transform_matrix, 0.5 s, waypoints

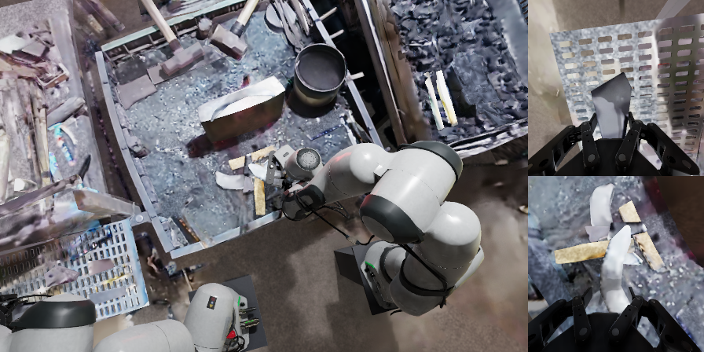R 395 -40 75, 6 14 -99, 93 -37 1, 76. L 156 883 250, 0 -1 -100, 100 -3 0, 66. Camera 198 92 1304, 18 -5 -98, -25 -97 0
right matrix: 0.364 0.929 0.063 0.395 0.919 -0.370 0.135 -0.040 0.149 0.008 -0.989 0.075; gripper: 0.076
left matrix: 0.033 0.999 -0.004 0.156 0.999 -0.033 -0.013 0.883 -0.014 -0.004 -1.000 0.250; gripper: 0.066

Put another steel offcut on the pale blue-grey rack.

right matrix: 0.376 0.925 0.054 0.397 0.914 -0.380 0.142 -0.033 0.152 -0.004 -0.988 0.066
left matrix: 0.005 1.000 -0.009 0.149 1.000 -0.005 -0.003 0.890 -0.003 -0.008 -1.000 0.248; gripper: 0.040
